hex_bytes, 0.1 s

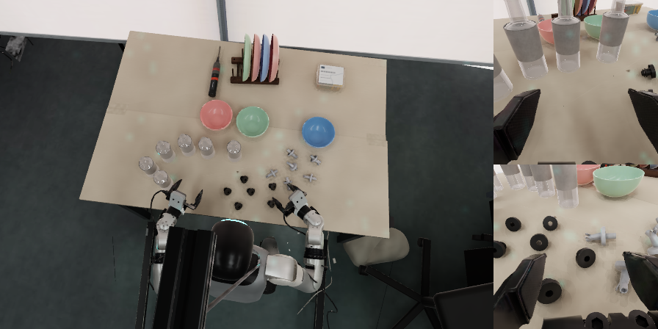R 131 1299 289, -64 31 70, 75 8 66, 72. L -202 1280 306, 45 26 86, 89 0 -46, 82. Camera 1367, 0 96 29, 100 0 0

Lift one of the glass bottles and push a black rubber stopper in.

81179F8488357C17D65898047B275D7F98398050FA
